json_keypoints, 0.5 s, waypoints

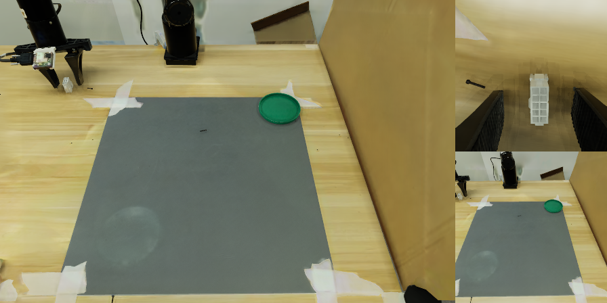R 121 -240 20, 24 6 -97, 16 -99 -2, 44. Camera 640 117 458, -60 0 -80, -2 100 1
{"arm": {"points": [91.3, -247.2, 136.5, 115.4, -208.2, 21.0, 125.8, -271.7, 19.7]}}

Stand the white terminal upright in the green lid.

{"arm": {"points": [93.5, -245.6, 134.7, 118.4, -206.5, 19.4, 128.5, -270.9, 18.1]}}
